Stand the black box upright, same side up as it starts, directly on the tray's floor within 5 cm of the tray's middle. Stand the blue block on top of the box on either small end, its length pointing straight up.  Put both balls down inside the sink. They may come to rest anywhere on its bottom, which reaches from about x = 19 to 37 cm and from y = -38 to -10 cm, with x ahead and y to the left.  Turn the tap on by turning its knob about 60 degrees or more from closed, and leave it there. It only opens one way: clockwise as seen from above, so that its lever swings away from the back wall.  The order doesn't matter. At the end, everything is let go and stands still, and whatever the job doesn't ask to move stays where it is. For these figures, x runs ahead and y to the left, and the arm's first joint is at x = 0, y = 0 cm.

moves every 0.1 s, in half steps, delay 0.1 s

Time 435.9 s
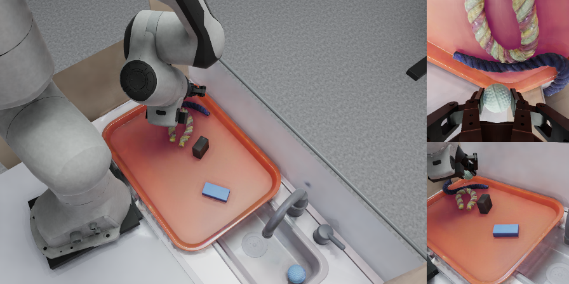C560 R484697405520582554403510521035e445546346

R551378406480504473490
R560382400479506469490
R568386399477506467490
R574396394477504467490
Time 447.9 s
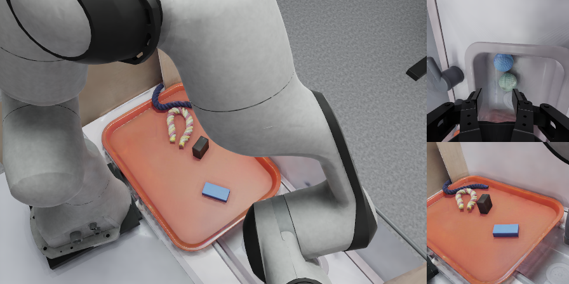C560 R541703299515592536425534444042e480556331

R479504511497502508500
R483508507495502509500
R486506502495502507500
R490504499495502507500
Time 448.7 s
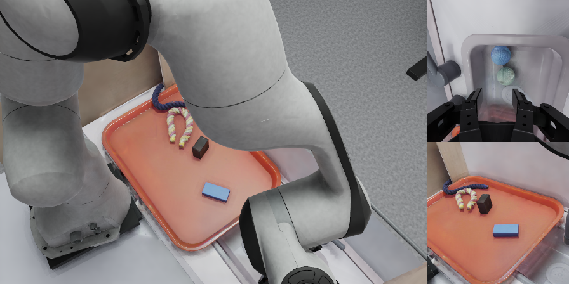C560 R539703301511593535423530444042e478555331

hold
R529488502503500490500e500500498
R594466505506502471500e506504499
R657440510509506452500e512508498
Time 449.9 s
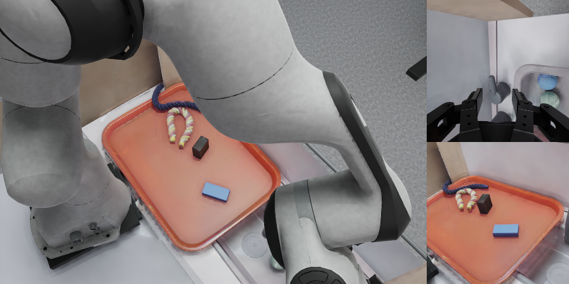C560 R561691302535586538430550449042e477554330

R512512498
R510512497
R507510495
R503506495
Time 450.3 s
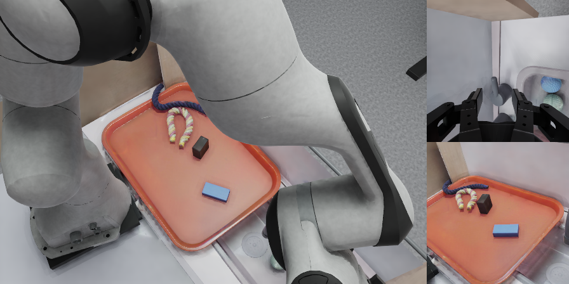C560 R562693303535585539432552448042e478555330

hold
hold
R498494500
R498494500
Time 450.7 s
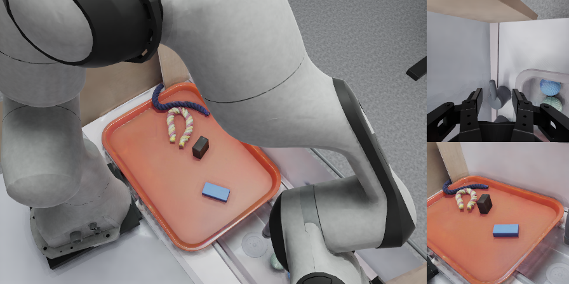C560 R563693302535586538432551448042e480556330

R498494500
R498494500
R498494502
R498494502
R499494504
R499494504
R506514513
R513534520
R518552528
R520568527
R519570519497498505500
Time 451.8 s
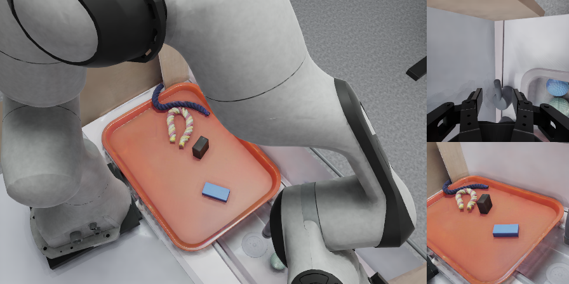C560 R564695305537584540432554450042e481556331

R520566509495498505500
R518554501495500505500
R516544498
R507534493499504504500
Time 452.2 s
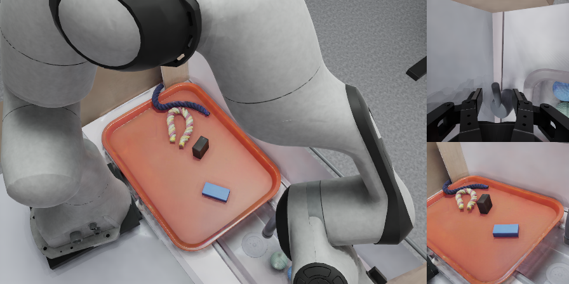C560 R566701308536584540432553449042e486560333

R499528490501510506500
R490524487503518510500
R482524484508524513500
R474524488511530517500
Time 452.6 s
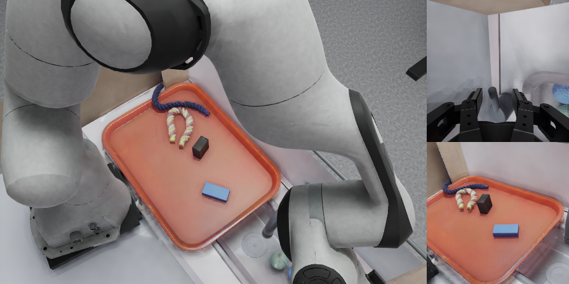C560 R566703307537584539428553454042e487561333

R468522490513534520500
R465520497515540522500
R464516499518544524500
R460514504518546526500
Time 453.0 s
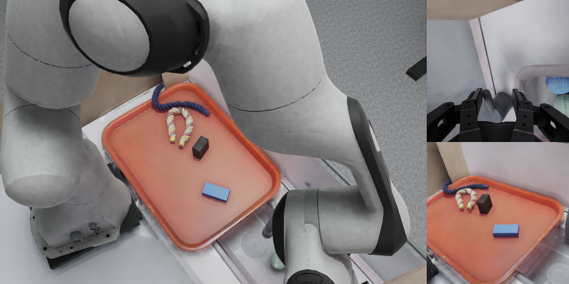C560 R563704305537585539418549471042e487561332

R458510506518546526500
R467506507513534518500
R467502509512532516500
R469498511512532516500
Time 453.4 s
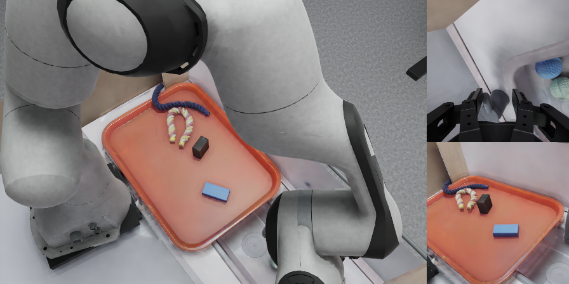C560 R560705305536585539410543489042e487561332

R473498510510526515500
R473498512508526515500
R473498512508528515500
R473500512508528515500
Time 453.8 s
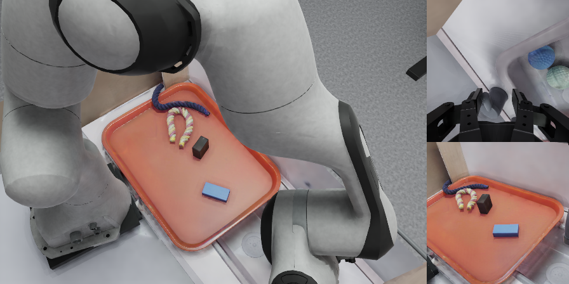C560 R558705306536584539408538503042e486560332

R473500512508526515500
R477500511506522513500
R479500509504520512500
R481502509501514510500
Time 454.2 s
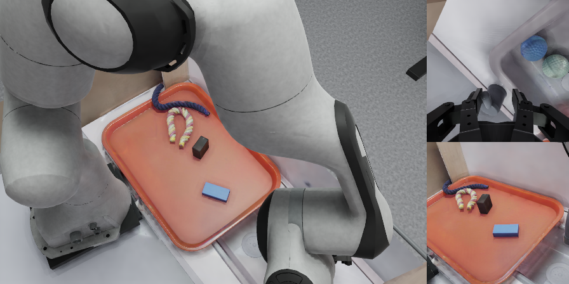C560 R557704307536584540407534512042e485559332

R483502507499510508500
R485502506499508506500
R484502504497506507500
R484502504497506507500
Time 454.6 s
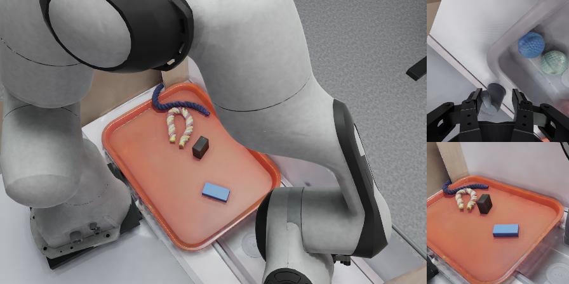C560 R556704307536584540407533516042e484559332

R486502504499506506500
R490500503
R494500503
hold
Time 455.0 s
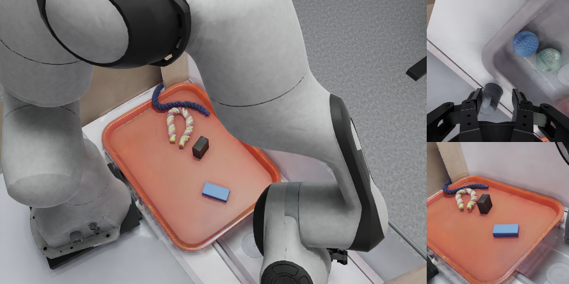C560 R555705308536585538407531518042e484558333

hold
hold
R497488492
R494474485
R488460473496500501500
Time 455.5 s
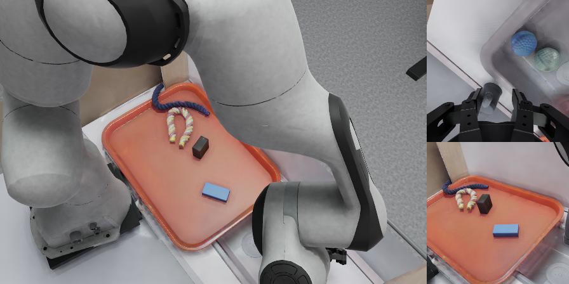C560 R554704307535586538406530518042e482558332

R483450468492502501500
R475454465486508502500
R467460466482512505500
R447472469479520507500
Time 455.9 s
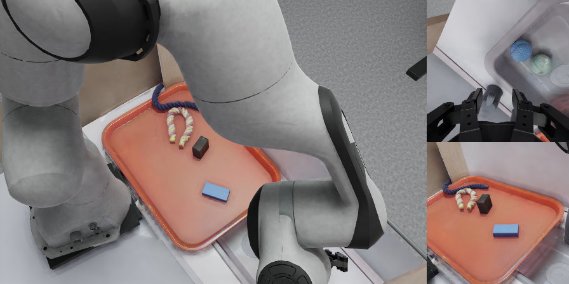C560 R552699302535588533407530520042e478555331

R429480468479528509500
R412488476483534511512
R403492486489540510512
R424492495495532505511
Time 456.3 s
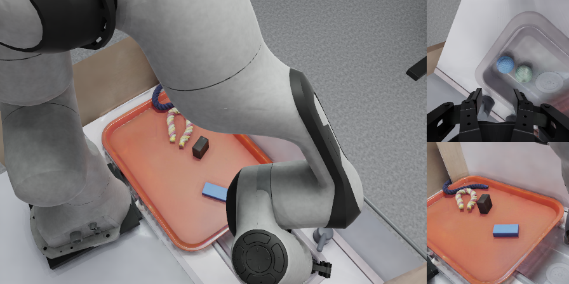C560 R540697296533593516409527532053e469550330

R426492507499536504500
R428492517501542504500
R447492514500532502500
R443494526503534504500
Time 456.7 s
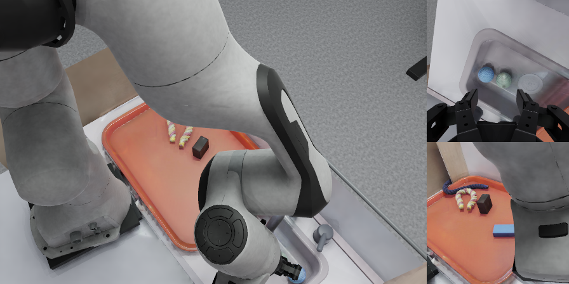C560 R528697297532594508416525549054e462547329

R440492535503540504500
R432494546505548505500
R427494555505550507500
R430492561507552507500
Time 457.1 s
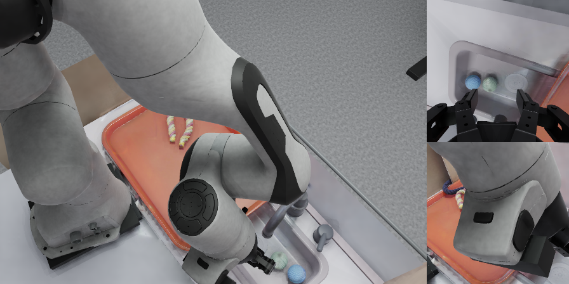C560 R518697302530595503428520567054e456546328

R434490562509552507500
R443490565509552505500
R447490564509552505500
R455492565507552505500
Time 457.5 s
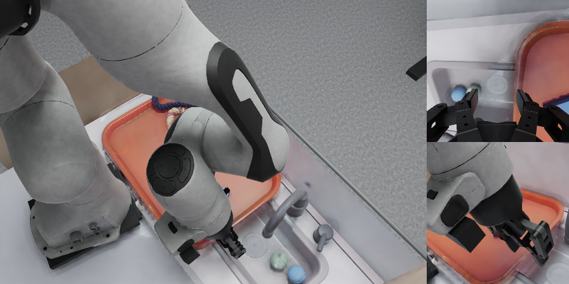C560 R508697310526597499446515583054e452545329

R461492564507552505500
R465494566507552505500
R469494565507552505500
R475494564509552505500
